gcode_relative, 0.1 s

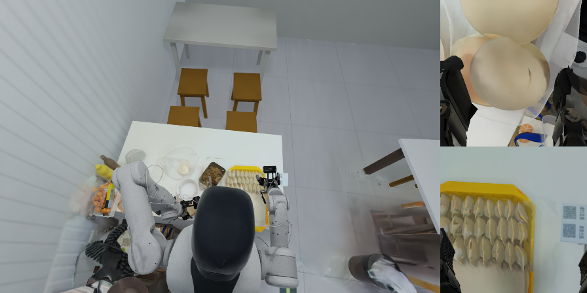R 461 -258 217, 81 9 -58, 13 -99 3, 120. L 229 189 74, 16 -31 -94, -93 -35 -4, 74. Camera 30 -1 1364, 46 3 -89, 10 -99 2

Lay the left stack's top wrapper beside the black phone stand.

T2 G91 G1 X-0.2 Y0.4 Z0.1 A0.0 B0.0 C0.0 S73.1
